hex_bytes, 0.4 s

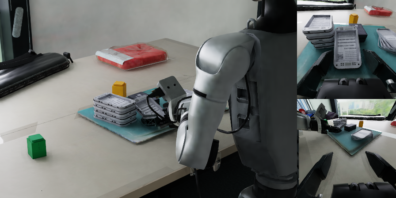R 237 515 1304, -97 23 -6, -5 5 100, 82. L 21 528 1230, -58 37 73, 76 -8 64, 75. Camera 550, 0 37 93, 100 0 0

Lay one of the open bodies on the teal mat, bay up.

8008008008008008000007FF80E7F87FA7FD806680
